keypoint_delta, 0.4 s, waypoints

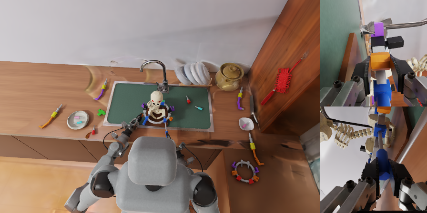R 49 1164 540, -40 5 91, 17 99 2, 16. L -130 1165 687, 53 0 84, 0 -100 0, 24. Camera 1227, 0 84 55, 100 0 0

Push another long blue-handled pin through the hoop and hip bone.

R498499519502515501497485500 L500500500500512500500489500
